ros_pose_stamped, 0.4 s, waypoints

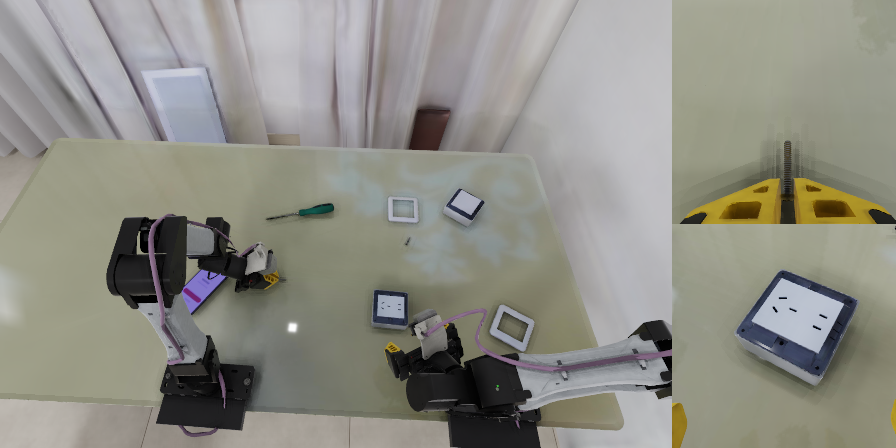R 97 -131 108, 69 38 -61, 47 -88 -1, 93. L 254 205 12, 5 -78 -62, -100 -7 1, 6. Camera -128 18 895, 54 4 -84, 7 -100 0
right_pose: {position: {x: 0.0972, y: -0.1314, z: 0.1083}, orientation: {x: -0.871, y: -0.219, z: -0.426, w: 0.110}}
right_gripper: {position: 0.0930}
left_pose: {position: {x: 0.2545, y: 0.2054, z: 0.0124}, orientation: {x: 0.661, y: -0.611, z: 0.316, w: 0.302}}
left_gripper: {position: 0.0058}

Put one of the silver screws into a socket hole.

right_pose: {position: {x: 0.0972, y: -0.1318, z: 0.1081}, orientation: {x: -0.871, y: -0.219, z: -0.426, w: 0.109}}
right_gripper: {position: 0.0944}
left_pose: {position: {x: 0.2713, y: 0.1665, z: 0.0457}, orientation: {x: 0.762, y: -0.499, z: 0.186, w: 0.369}}
left_gripper: {position: 0.0000}
